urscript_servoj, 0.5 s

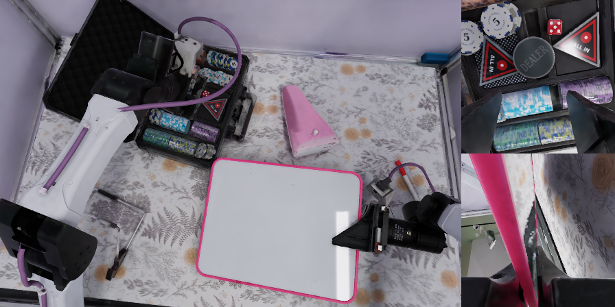R joints -19 119 60 -75 -73 -48, 244 -228 87, 12 97 -21, 1 -21 -98, 6. L joints -16 133 124 -47 5 6, 538 147 115, 51 -23 -83, -40 -92 1, 66. Camera 222 3 759, 28 2 -96, 7 -100 0
servoj([-0.3399, 2.0829, 1.0470, -1.3137, -1.2720, -0.8369]) # right
rq_move(239) # right
servoj([-0.2764, 2.3247, 2.1657, -0.8157, 0.0800, 0.1019]) # left
rq_move(63) # left

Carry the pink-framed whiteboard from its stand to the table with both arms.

servoj([-0.3350, 2.0789, 1.0474, -1.3285, -1.2055, -0.8339]) # right
rq_move(255) # right
servoj([-0.2764, 2.3247, 2.1682, -0.8074, 0.0799, 0.1019]) # left
rq_move(61) # left
